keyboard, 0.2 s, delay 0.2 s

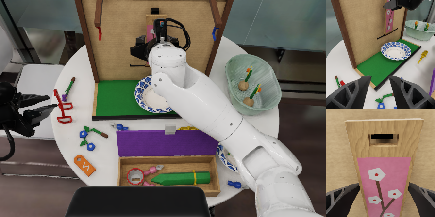R 12 571 620, -7 34 94, 100 0 7, 59. L -257 593 384, 57 47 67, 76 0 -65, 23. Camera 847, 5 84 54, 100 -6 0

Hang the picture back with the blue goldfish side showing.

R> s6 x42 L> x1
